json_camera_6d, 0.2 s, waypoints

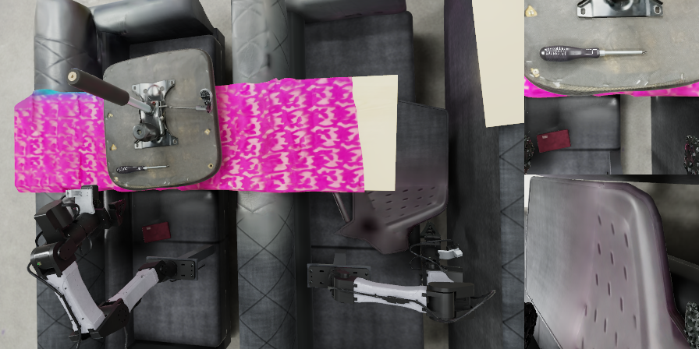R 649 222 1362, 27 -75 60, 34 66 67, 94. L -459 86 1063, 23 -45 86, 97 -1 -26, 94. Camera 1607, -24 -1 -97
{"right": {"position": [0.649, 0.222, 1.362], "rotation": [0.900, -0.027, -0.434, 0.343, 0.659, 0.670], "gripper": 0.094}, "left": {"position": [-0.459, 0.086, 1.063], "rotation": [-0.123, -0.891, -0.437, 0.966, -0.007, -0.259], "gripper": 0.094}}

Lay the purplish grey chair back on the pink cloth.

{"right": {"position": [0.663, 0.224, 1.400], "rotation": [0.885, -0.036, -0.465, 0.401, 0.569, 0.718], "gripper": 0.094}, "left": {"position": [-0.459, 0.086, 1.063], "rotation": [-0.123, -0.891, -0.437, 0.966, -0.007, -0.259], "gripper": 0.094}}
